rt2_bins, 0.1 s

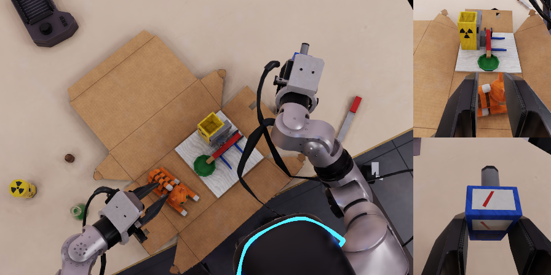R 345 -227 103, 70 -54 -46, -61 -79 0, 34. L 230 113 110, 28 -87 -40, -95 -31 1, 24. Camera 123 67 918, 20 -9 -98, -41 -91 0

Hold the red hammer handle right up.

0 130 136 136 126 122 135 255 128 128 128 128 128 128 181
